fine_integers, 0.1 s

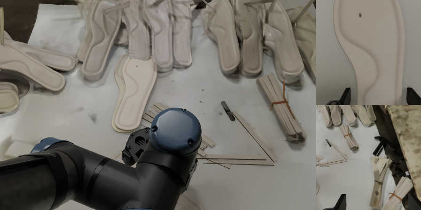R 372 -317 416, 47 -1 -88, -3 -100 0, 88. L 445 45 6, 7 3 -100, 87 -50 4, 80. Camera 150 0 765, 57 13 -81, 21 -98 0
37240,-31745,41647,30428,-480,7619,8759,44543,4487,603,27094,15726,1116,8018

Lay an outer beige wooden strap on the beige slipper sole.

37241,-31744,41650,30429,-480,7620,8760,44700,4486,2024,27091,15729,1113,7611
